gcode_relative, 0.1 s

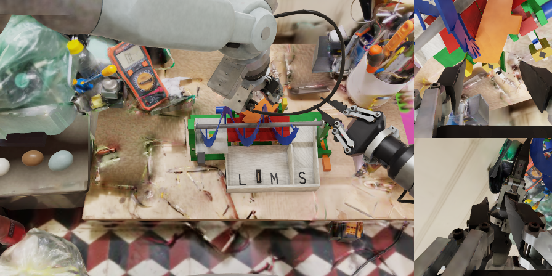R 468 -166 251, 77 59 -25, -61 57 -55, 17. L 545 -71 151, 19 -25 -95, 60 79 -9, 55. Camera 103 46 844, 44 1 -90, 1 -100 -1

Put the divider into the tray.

T1 G91 G1 X-2.4 Y-1.6 Z-0.5 A0.4 B1.1 C-0.8 S18.0
T2 G91 G1 X1.0 Y-1.0 Z-2.9 A0.3 B0.0 C-0.3 S56.1
